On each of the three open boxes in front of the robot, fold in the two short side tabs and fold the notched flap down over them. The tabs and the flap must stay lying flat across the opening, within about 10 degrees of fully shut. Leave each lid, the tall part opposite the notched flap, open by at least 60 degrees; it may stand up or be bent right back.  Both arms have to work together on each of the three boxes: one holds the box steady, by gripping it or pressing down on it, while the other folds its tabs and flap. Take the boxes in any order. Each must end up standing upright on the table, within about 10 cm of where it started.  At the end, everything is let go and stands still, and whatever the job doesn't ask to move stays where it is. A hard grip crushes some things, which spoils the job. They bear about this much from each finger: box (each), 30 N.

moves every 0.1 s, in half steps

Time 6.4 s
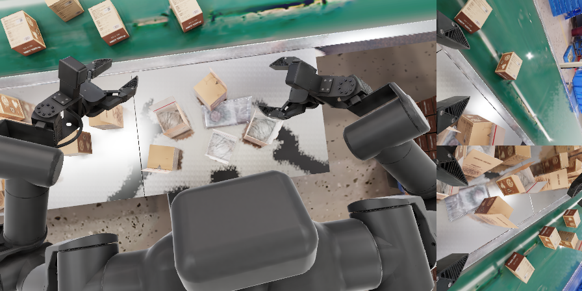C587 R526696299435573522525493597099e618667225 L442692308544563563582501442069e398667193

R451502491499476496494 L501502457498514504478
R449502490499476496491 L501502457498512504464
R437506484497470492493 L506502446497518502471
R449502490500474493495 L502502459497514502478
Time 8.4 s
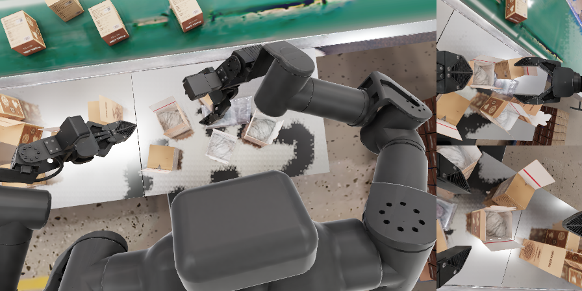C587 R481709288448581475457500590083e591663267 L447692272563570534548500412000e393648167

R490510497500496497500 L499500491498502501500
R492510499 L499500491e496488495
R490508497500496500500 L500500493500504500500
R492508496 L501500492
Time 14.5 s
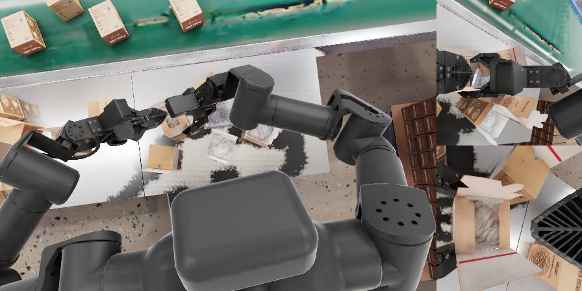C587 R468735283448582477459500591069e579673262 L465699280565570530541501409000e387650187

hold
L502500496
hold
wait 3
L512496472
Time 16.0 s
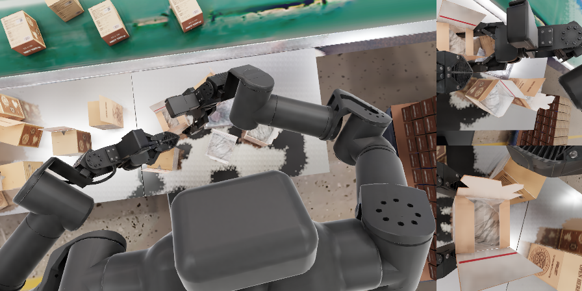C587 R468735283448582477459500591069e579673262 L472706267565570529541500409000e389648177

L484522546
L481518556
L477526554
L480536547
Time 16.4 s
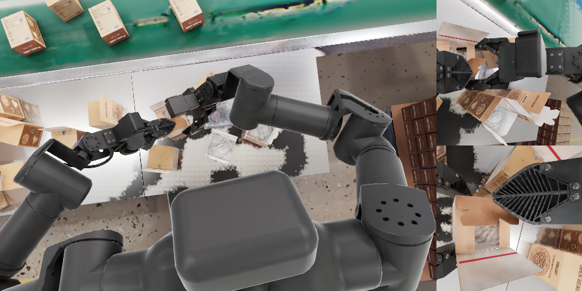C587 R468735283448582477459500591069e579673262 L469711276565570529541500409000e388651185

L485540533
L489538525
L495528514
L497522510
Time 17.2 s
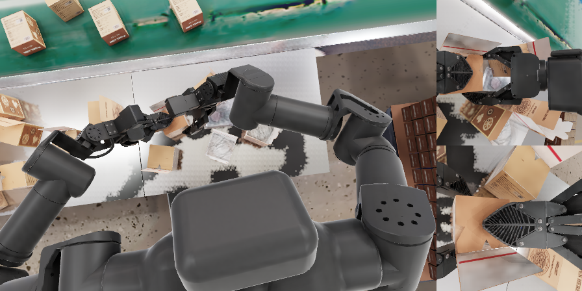C587 R468735283448582477459500591069e579673262 L466719281565571529541500409000e389653188

L494466492
L485430483
L474404482
L469400478
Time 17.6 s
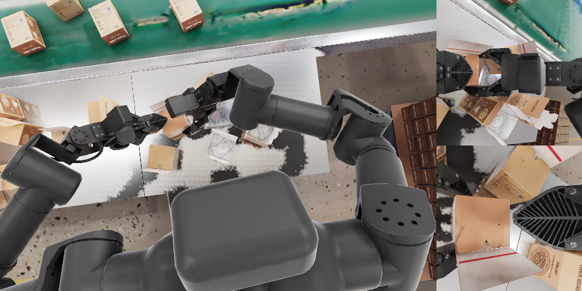C587 R468735283448582477459500591069e579673262 L463705277565570529541500409000e386647185

L478440486
L490482497
L499502498
hold
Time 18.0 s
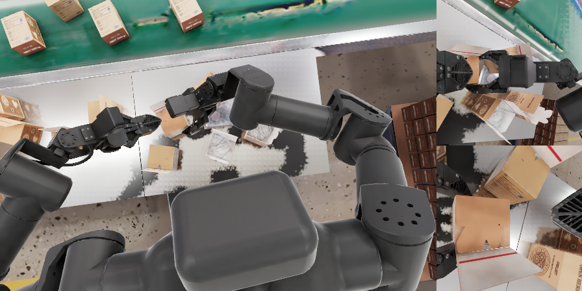C587 R468735283448582477459500591069e579673262 L461700276565571529541500409000e386645182

hold
R500498500500502500514 L521498505498504501500
R498498501498502501514 L543498508498508501500
R508480504498500501512 L553496511500512500500
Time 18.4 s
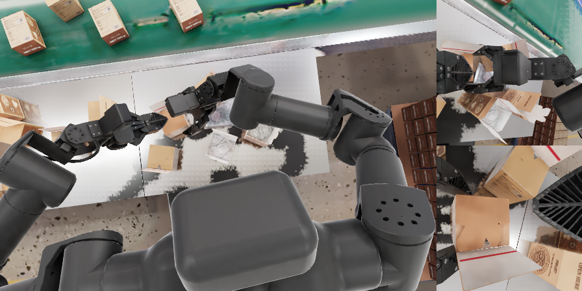C587 R469734283448582477459500591079e579673262 L467699277566571526538499407000e384645188

R519464506500500500505 L554496510500512500500
R525444514 L543496511501508502500
R527434517 L536496509503508500500
R530430520 L535496507502508499500
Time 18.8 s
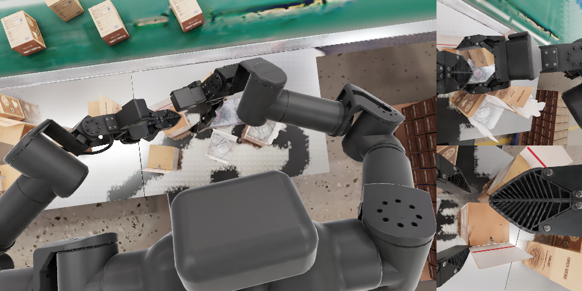C587 R474724285448582476459501591082e584670264 L475699279567571522532500405000e385648197

R522450516 L524498505
R526454516500498500500 L525496507500504500500
R539450513 L529498506500504500500
R545440524501498502500 L537496507502506499500
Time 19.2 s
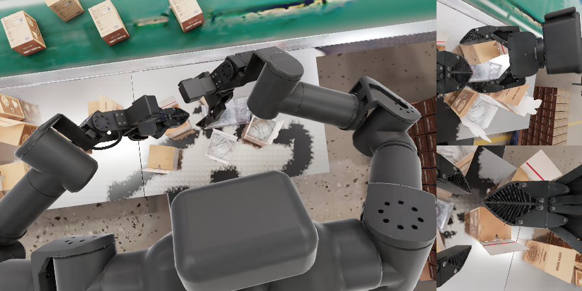C587 R481714287448582475458501591082e589666266 L480699280567571520529499404000e387653203

R528460514 L524496505
R534466513501494502500 L524498505500506500500
R550462508497488502500 L529500506500506500500
R561456520500490503500 L535498507500506500500
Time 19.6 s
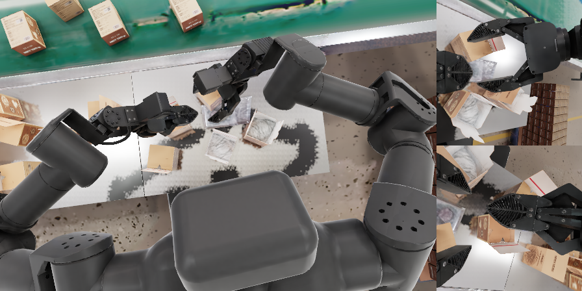C587 R489707289449581471452502588082e596662266 L486699281568571518526500403000e390657208

R539470516 L522498504
R543480508500490503500 L524498505500504500500
R558480502496480505500 L527500507500506500500
R575484512495480504500 L535498507502508499500
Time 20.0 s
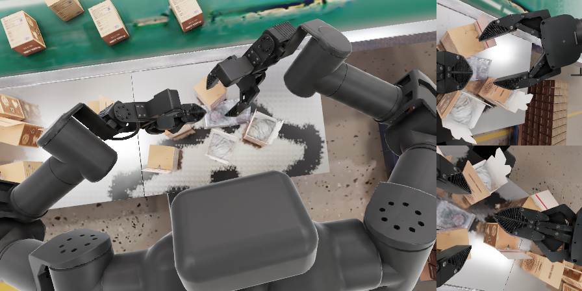C587 R500702290450579464443501582082e603658264 L491698282569571515522500402000e393660214

R546492509497490502500 L521500505
R546502506495488504505 L524500505500504500500
R561504495494476505505 L530500508498506501500
R568508502495480504500 L536498506500506500500
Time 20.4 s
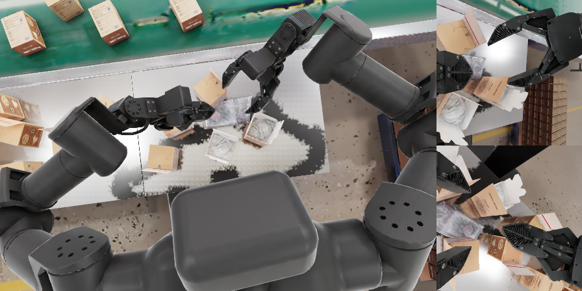C587 R511701290454576455432502573085e608655262 L497698282570571513518500402000e396663219

R564514500494478505500 L536498509500506500500
R568522495492474506500 L539500509500508500500
R555522497494480505500e509482506 L533498508500506500500
R552526494494480505505e505482511 L535500507500506500500
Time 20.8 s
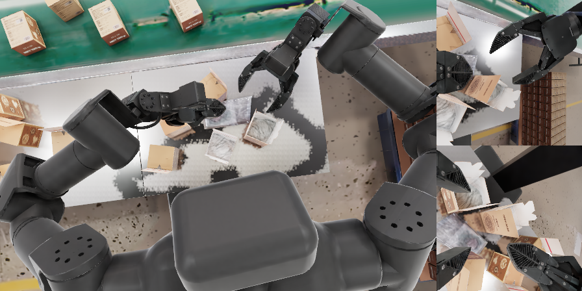C587 R523705289459572444420501560086e609654262 L504697284570571510514500401000e401665226

R559534492495474504505 L536500509500506500500
R551534492494478502505 L534500505500506500500
R532534489495484504500 L526500506500506500500
R522532489495488504500e492492513 L521500505
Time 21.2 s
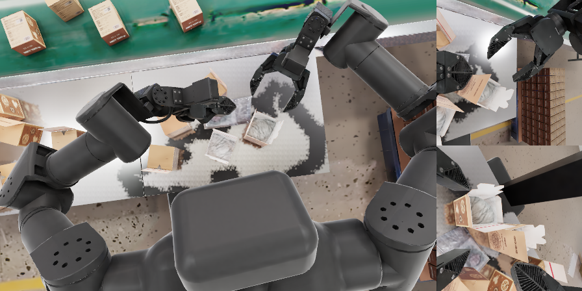C587 R531710288465570438413500549091e608654263 L510697285571570507510500401000e405666231

R515530487494492502500e495486516 L516500505
R516524495499492498500 L512500503500502500500
R512518496500494500500 L508502504
R508514494498496501500 L507502503
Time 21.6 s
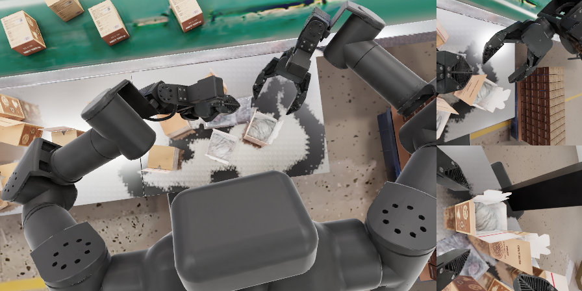C587 R535715287468568435410500544091e607653265 L513697285571570506509500400000e407666234

R507514493497496500500e496484515 L508502501500502500500
R506514491e496480518 L507502503e501492512
R510512497499494498500 L505500504
R509510499 L505500504
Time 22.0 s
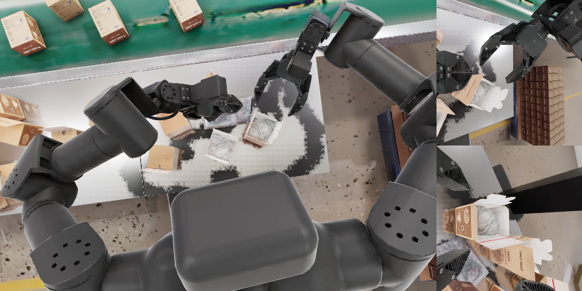C587 R536717286470567433409500541091e606651267 L514697286571570505508500400000e407666235

R502510496 L502502503
R502506496e500486510
R499504496e500486510
R506500501
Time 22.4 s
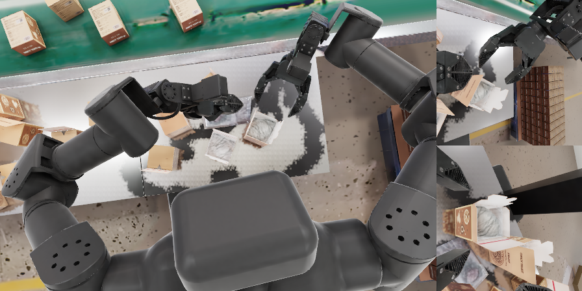C587 R536718285470567432409500541091e606650268 L514697286571570505508500400000e408666236

hold
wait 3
R491524484 L503502500500502500500
R485548469 L503502500501504502500
R484558455
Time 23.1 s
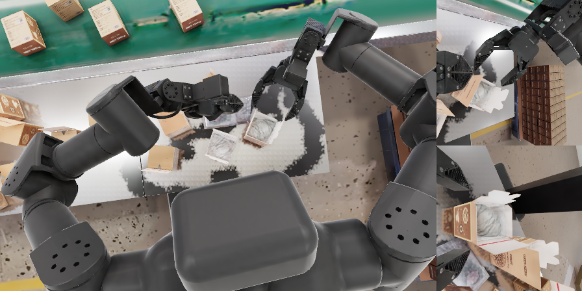C587 R534724282470568433409500541091e605651267 L515697286571571505507500400000e408665236

R484556455
R488538467498498501486
R492520476498498501486e495500504
R496508488500500500474e499492506
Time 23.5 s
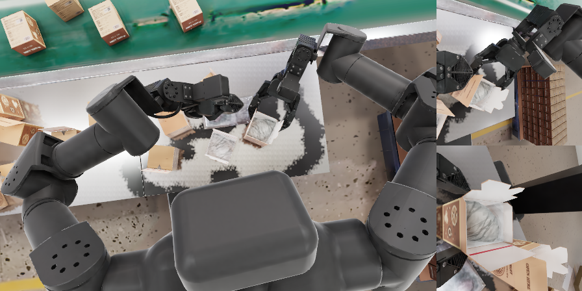C587 R532730276469567432409500541079e604654266 L515697286570571505506500400000e408665237

R500502497499498498480
R500500500500500500487
R500502500500500500494
R499500498500500500494
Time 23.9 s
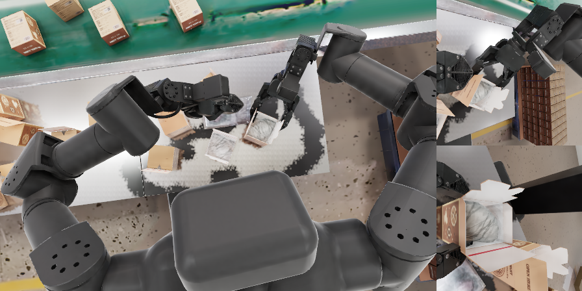C587 R532730276470567432409500541069e604653267 L515697286570571505506500400000e408665237

R500500497500500500494
R500500497500500500504
hold
R501498504500508500500 L500502500
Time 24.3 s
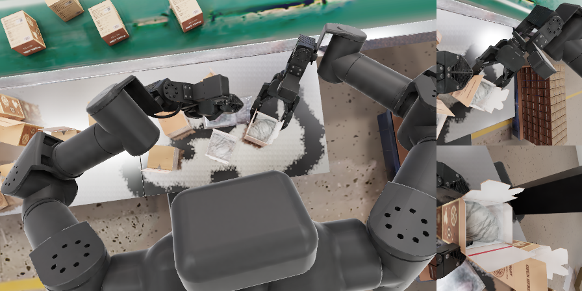C587 R532730276469567433409500541069e605653266 L515697286570571505506500400000e408665237

R503496508500516500500 L503502500
R510496510500526500500
R511496515500534500500
R513498515500538500500
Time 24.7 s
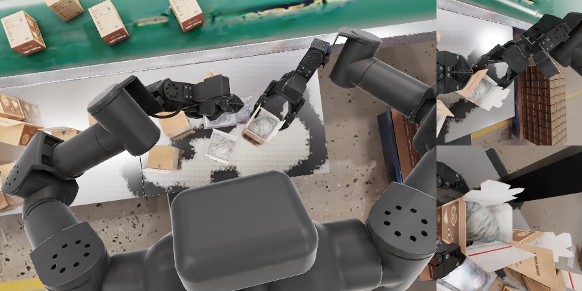C587 R534730279457567440419500559069e612650262 L515698286571571504506500400000e408665237

R513498515500536500500 L501502502
R514496512500536500500
R512496513500538500500 L503502500
R514498512500536500500 L503504500
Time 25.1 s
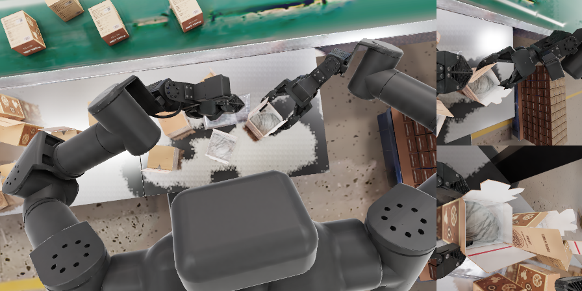C587 R536730282442567454438500578069e621645255 L515698286570571505506500400000e408666237

R513498511500536500500 L503504500
R511496512500536500500 L504504499
R513496511500536500500 L504504499
R511496512501536502500 L506506498
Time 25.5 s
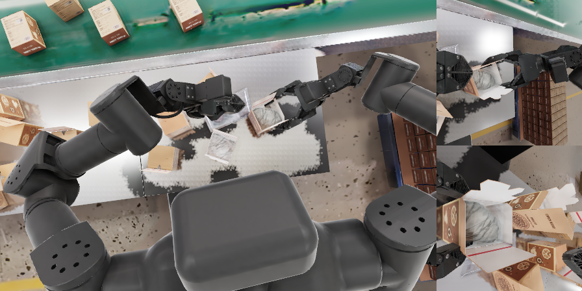C587 R538730285432567471461500592069e628640248 L516699286570571505506500400000e408666237

R510498510500536500500 L507508500
R510498510498536501500 L507508500
R509496509498536501500 L507508500
R508500504500524500500 L510514500
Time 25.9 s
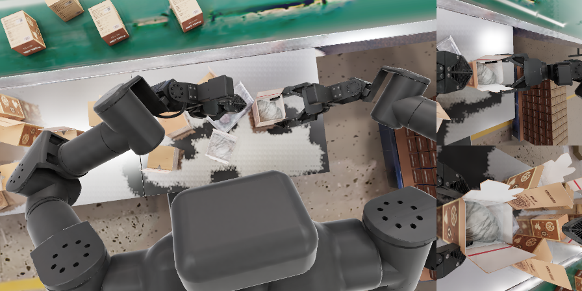C587 R540730288427567489486500599069e632635242 L517700286570571505506500400000e409666237

R504502495500510500500 L512516499
R500502497500506500500 L510516497
L509514499
R500500500498504501500 L509514499
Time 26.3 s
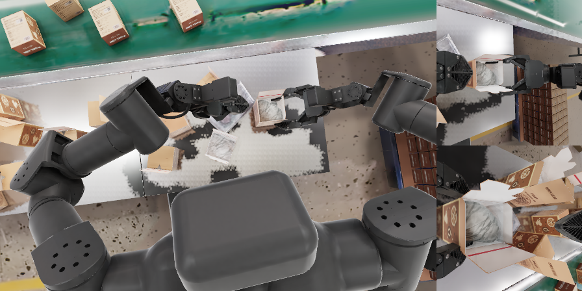C587 R540730288426567493490500599069e633634241 L519703286570571505506500400000e411667237

R500500500498504501500 L507512500
R503502500500504500500 L508512497
L506510498
L503506498
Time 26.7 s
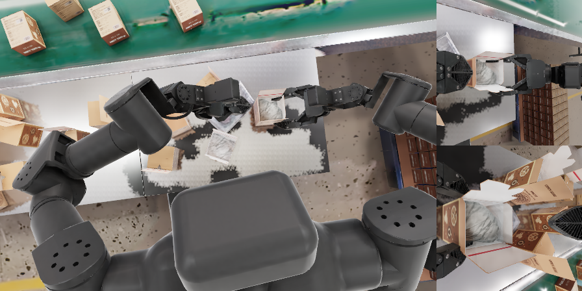C587 R540730289426567494492500600069e633634241 L520705286570571505506500400000e411668237

hold
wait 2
L514528499
L527554500
L522548494497500500500
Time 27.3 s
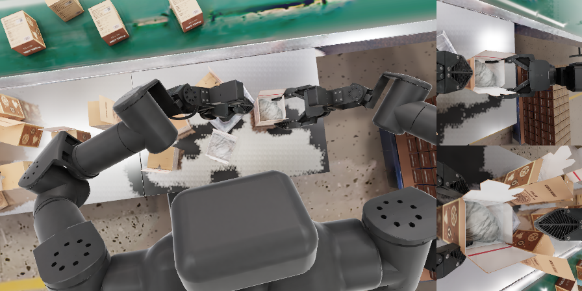C587 R540730288426567494492500600069e633634241 L523710287571571505507501400000e413670237

L516536495
L518534501
L523528498
L523514498
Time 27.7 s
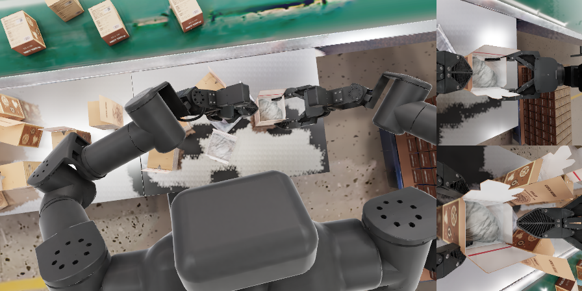C587 R540730288426567494492500600069e633634241 L527717287571571505507500400000e417672236

L527504500
L528504502
L531508502
L528512502
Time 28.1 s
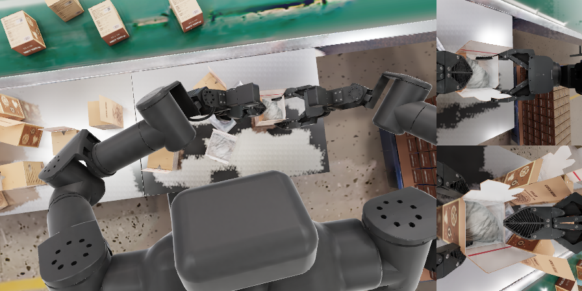C587 R540730288426567494492500600069e633634241 L533718287571571505507500400000e421674238

L523508501
L517502500
L522474504
L528452504
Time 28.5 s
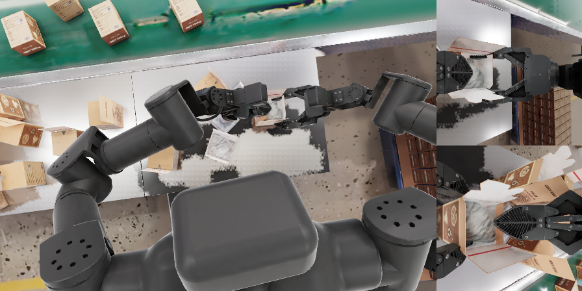C587 R540730288426567494492500600069e633634241 L536718287570571504507499400000e425675240

L549448506
L561464505
L564486503
L562502504
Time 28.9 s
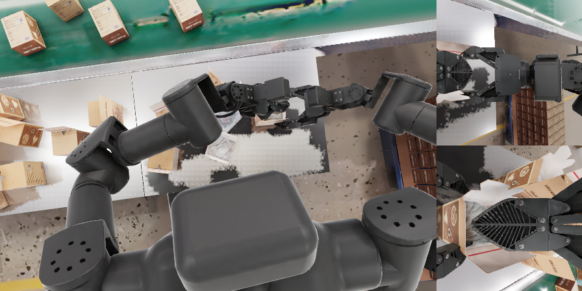C587 R540730288426567494492500600069e633634241 L547710288571570505507500400000e435675246

L544524503
L527538500
L496536498
L476524495
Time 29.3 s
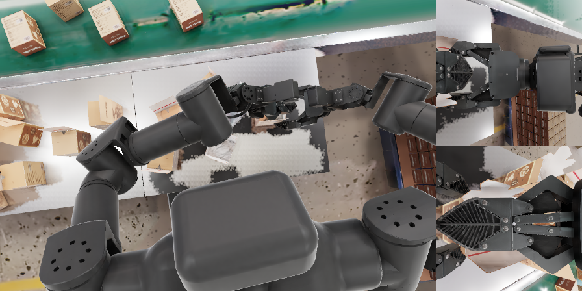C587 R540730288426567494492500600069e633634241 L552716288571570505507500400000e438676245

L462518498
L458516496e454492491
L463510497e459490495
L470502500
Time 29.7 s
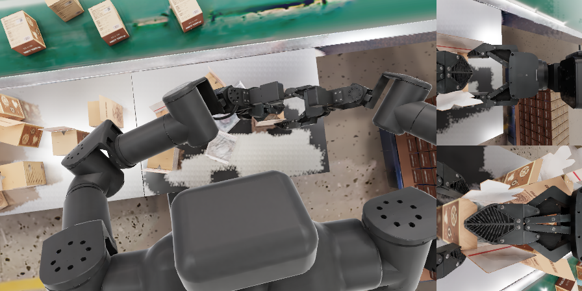C587 R540730288426567494492500600069e633634241 L545719288571571505507500400000e431675244

L473460497
L469420498
L471394501
L472394498
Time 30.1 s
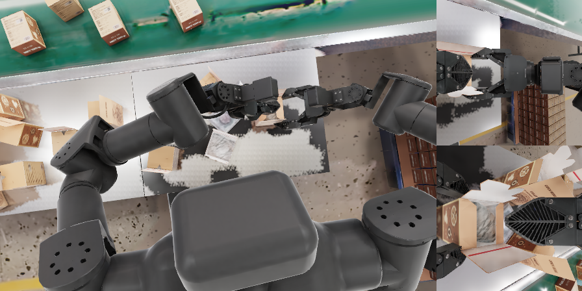C587 R540730288426567494492500600069e633634241 L539705286570571504507499400000e428672246

L484434499
L495474504
hold
hold
L499496468
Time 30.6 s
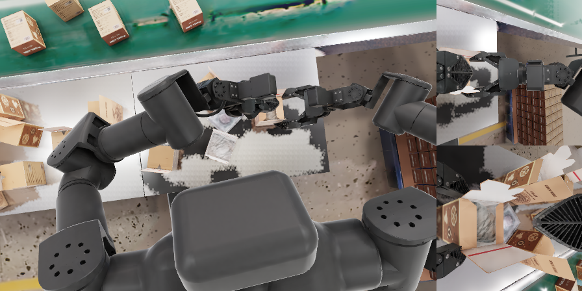C587 R540730288426567494492500600069e633634241 L538699286570571505507500400000e428671247

L500494438
L501494437
L502504442
L504512440
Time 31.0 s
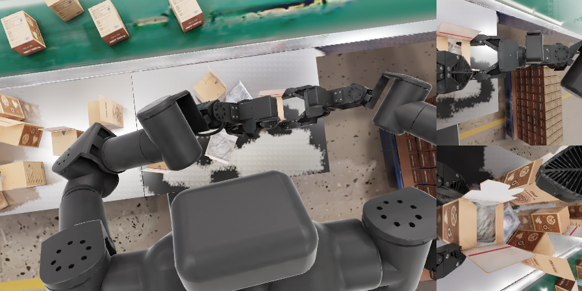C587 R540730288426567494492500600069e633634241 L538699274571571505507500400000e428674242

L505532452
L504548472
L500546510
L497534534e482482516
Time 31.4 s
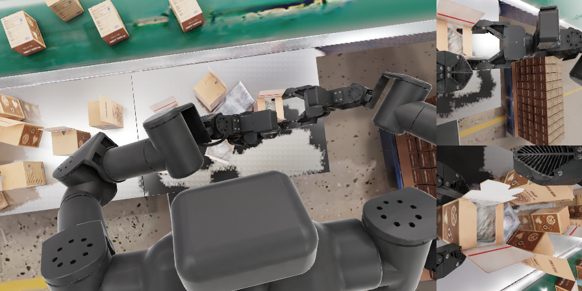C587 R540730288426567494492500600069e633634241 L540706271571570504506500400000e426676238

L497524557e486476528
L494522564
L494530556
L495538551
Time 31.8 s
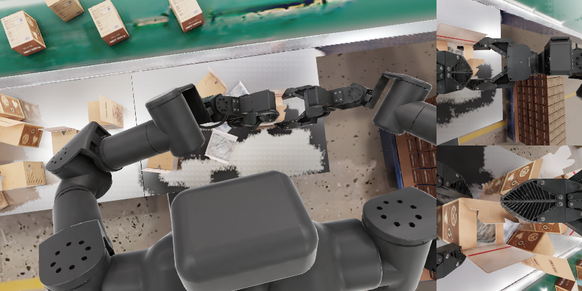C587 R540730288426567494492500600069e633634241 L540711282571570505506500400000e425673243

L494542536
L492540526
L493532515
L494526509
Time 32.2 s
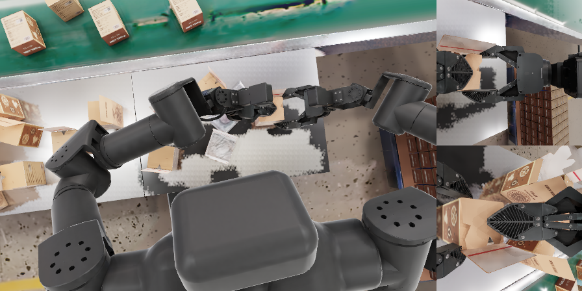C587 R540730288426567494492500600069e633634241 L539717287571570505507500400000e425672243

L496516505
L497512502
L496508501
L497506500
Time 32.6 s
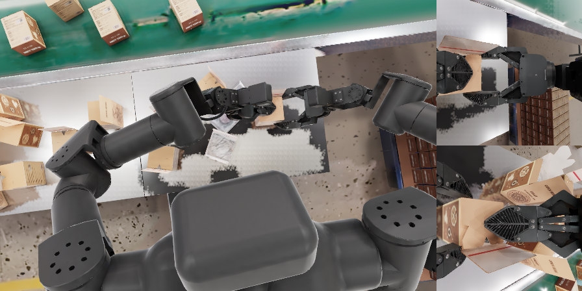C587 R540730288426567494492500600069e633634241 L539719288571570505507500400000e424672243

L488468494
L477432489
L470398492
L464392494
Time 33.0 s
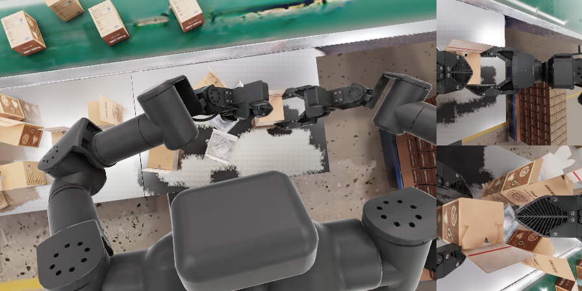C587 R540730288426567494492500600069e633634241 L535706285570571504506499400000e422670244

L477432499
L491474504
hold
hold
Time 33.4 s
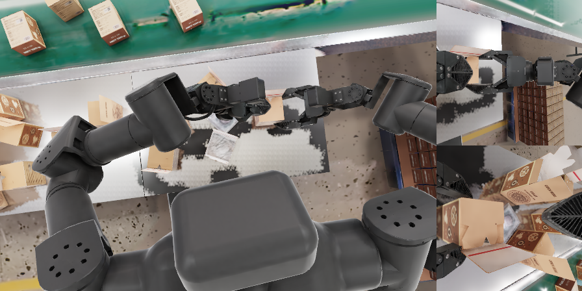C587 R540730288426567494492500600069e633633241 L533700285571571505507500400000e421668246

hold
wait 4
R500500500500502500523 L482486496500502500500
R500500500500504500523 L463472490500506500500
R513484501500502500519 L447474492502508499500
